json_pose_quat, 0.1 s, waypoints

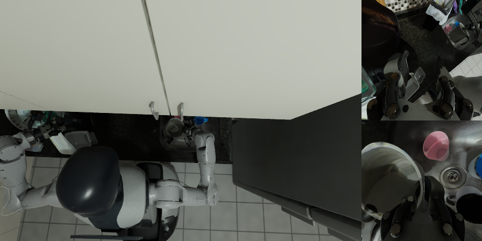R 385 -308 197, 43 51 -75, 28 -86 -43, 6. L 327 317 492, 59 -60 -55, -52 -80 32, 46. Camera 158 -301 1424, 22 1 -98, 4 -100 0
{"right": {"position": [0.385, -0.308, 0.197], "rotation": [0.251, -0.931, -0.083, -0.253], "gripper": 0.006}, "left": {"position": [0.327, 0.317, 0.492], "rotation": [0.266, 0.861, -0.177, 0.395], "gripper": 0.046}}

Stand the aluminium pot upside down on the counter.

{"right": {"position": [0.383, -0.292, 0.227], "rotation": [0.321, -0.912, -0.019, -0.254], "gripper": 0.000}, "left": {"position": [0.319, 0.252, 0.486], "rotation": [0.354, 0.841, -0.182, 0.366], "gripper": 0.045}}
